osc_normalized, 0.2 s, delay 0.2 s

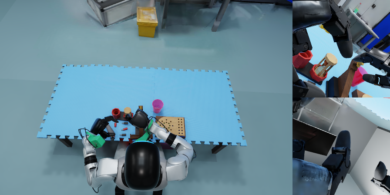R 310 56 168, 71 30 -64, -1 91 42, 59, tips 2 51 128, -1 120 121, -42 46 51. L 238 151 182, 5 -91 -42, -78 23 -58, 58, tips -9 -53 130, -10 -120 126, -46 -48 60. Camera -132 -2 1105, 52 -1 -85, 1 -100 2

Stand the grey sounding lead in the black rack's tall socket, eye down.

[-0.053, -0.089, 0.116, 0.168, -0.014, 0.017, -0.37, 0.000, 0.000, 0.000, 0.000, 0.000, 0.000, 0.000, 0.000, 0.000, 0.022, 0.018, -0.060, 0.159, -0.051, -0.040, -0.18, 0.000, 0.000, 0.000, 0.000, 0.000, 0.000, 0.000, 0.000, 0.000]
